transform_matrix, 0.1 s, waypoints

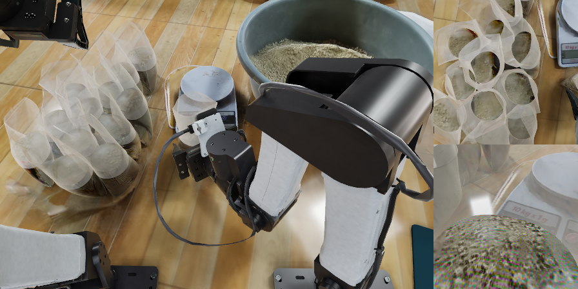R 291 46 44, 81 48 -33, 51 -86 0, 97. L 270 241 308, 46 1 -89, -2 -100 -2, 98. Camera -80 -6 545, 58 1 -81, 2 -100 -1
right matrix: 0.282 0.510 0.813 0.291 0.169 -0.860 0.481 0.046 0.944 0.002 -0.329 0.044; gripper: 0.097
left matrix: 0.886 -0.018 0.464 0.270 -0.025 -1.000 0.009 0.241 0.464 -0.020 -0.886 0.308; gripper: 0.098

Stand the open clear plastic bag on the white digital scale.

right matrix: 0.277 0.511 0.814 0.291 0.169 -0.860 0.482 0.046 0.946 0.004 -0.325 0.044; gripper: 0.079
